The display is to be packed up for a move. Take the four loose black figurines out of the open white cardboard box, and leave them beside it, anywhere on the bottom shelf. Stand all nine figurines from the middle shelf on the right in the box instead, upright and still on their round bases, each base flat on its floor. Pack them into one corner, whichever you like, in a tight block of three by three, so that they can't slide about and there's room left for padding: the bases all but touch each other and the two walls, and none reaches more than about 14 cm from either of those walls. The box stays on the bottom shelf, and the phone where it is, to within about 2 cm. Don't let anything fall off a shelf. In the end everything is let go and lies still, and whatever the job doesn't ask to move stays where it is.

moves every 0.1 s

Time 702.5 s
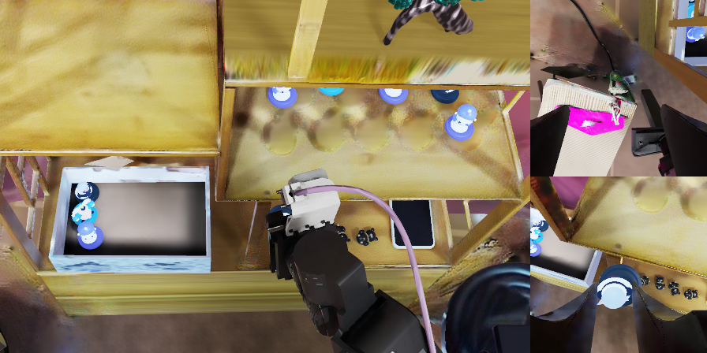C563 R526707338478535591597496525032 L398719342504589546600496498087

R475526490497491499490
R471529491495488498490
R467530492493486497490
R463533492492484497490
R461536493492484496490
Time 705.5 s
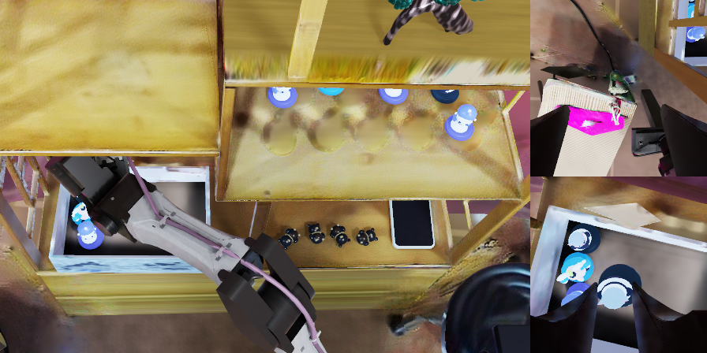C563 R458768375491570571598492520032 L398719342504589546600496498087

R494525524497514499490
R499520516498511500490
R500516512500508501490
R500512509501506502490
R500512508502506501490
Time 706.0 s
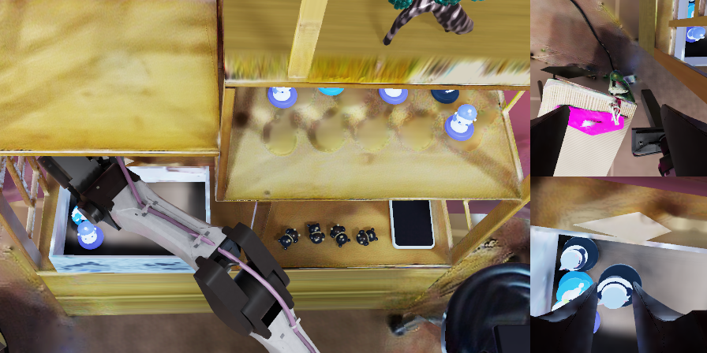C563 R457777379498573568599491512032 L398719342504589546600496498087

R500514508502505501490
R500512508502505501490
R501510507502504501490
R501510507501504500490
R502510506501504500490
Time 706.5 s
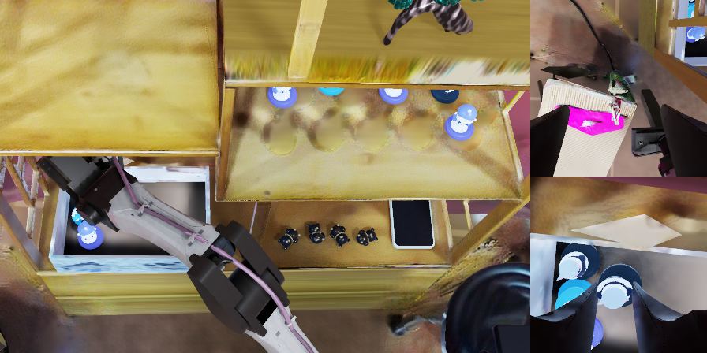C563 R456781380499573568599492510032 L398719342504589546600496498087

R502512506501504500490
R502509506502503500490
R503506506502503500490
R504504505501503500490
R505504504501503499490
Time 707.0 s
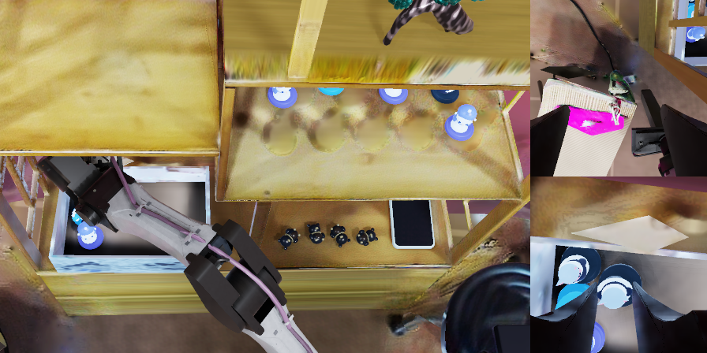C563 R455783380499573569599492510032 L398719342504589546600496498087

R504504504501503499490
R504504504501503499490
R504503504
R502501503
R501499502
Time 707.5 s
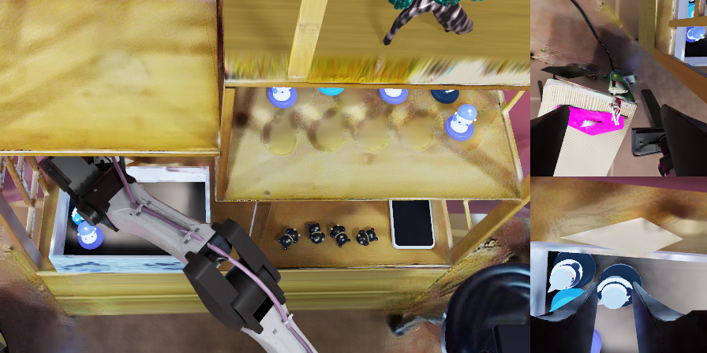C563 R456784381502572569599491507032 L398719342504589546600496498087

hold
hold
hold
R499505502
R500510503499500500490
R501511503
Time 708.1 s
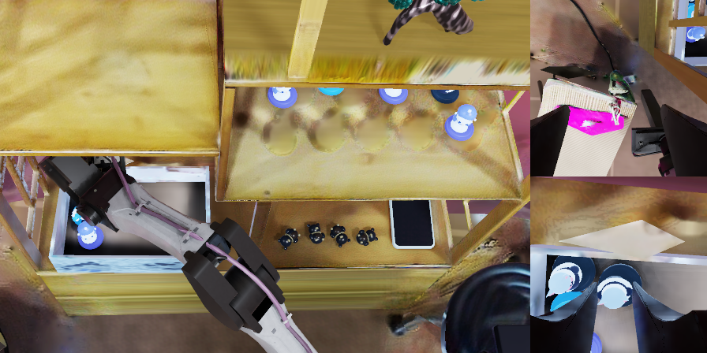C563 R456785382502572569599491507032 L398719342504589546600496498087

R498506503
R494500503501500501490
R492498502
R493500501500499501490
R492500501
